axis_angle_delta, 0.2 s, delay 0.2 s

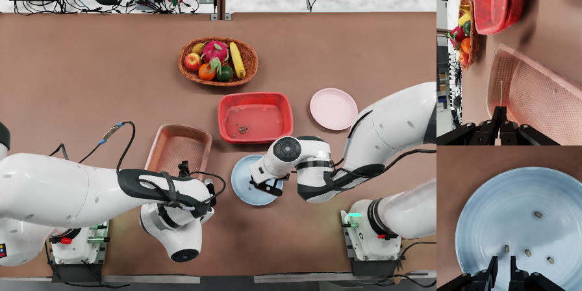R 163 -168 30, 3 -2 -100, 36 93 -1, 21. L 179 139 137, 82 8 -57, -57 -6 -82, 4. Camera -89 23 1049, 35 0 -94, -1 -100 0

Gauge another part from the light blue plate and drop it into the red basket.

right position: -0.5 0.6 -1.1; rotation: 0.38 0.89 0.26 1.9
left position: 0.0 0.0 0.0; gripper: 0.0
